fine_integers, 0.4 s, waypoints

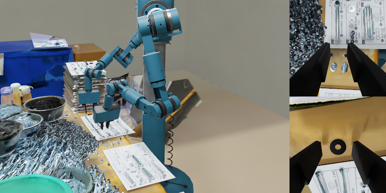R 437 -232 32, 4 -12 -99, -97 -25 -1, 44. L 292 166 101, 18 -40 -90, -90 -43 1, 25. Base. Camera 107 1784 873, -3 -94 -34, -100 3 0
43692,-23223,3207,24285,-18751,1550,4351,29230,16567,10069,24042,-15180,5498,2492,0,0,0

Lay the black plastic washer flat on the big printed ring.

43578,-23326,1351,24274,-18744,1542,4376,29233,16577,10054,24047,-15189,5498,2400,0,0,-6
